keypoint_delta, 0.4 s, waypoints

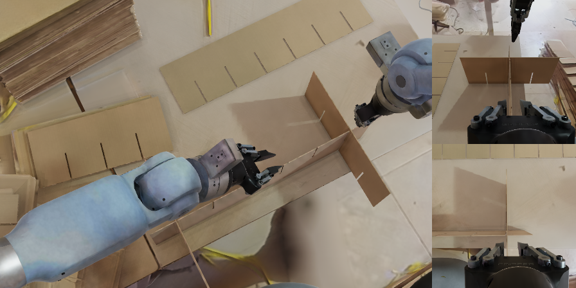R 288 1087 400, -5 99 10, 89 0 46, 24. L 114 1089 317, 63 70 34, 47 0 -88, 24. Camera 1292, 0 95 31, 100 0 0

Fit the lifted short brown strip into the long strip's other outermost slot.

done
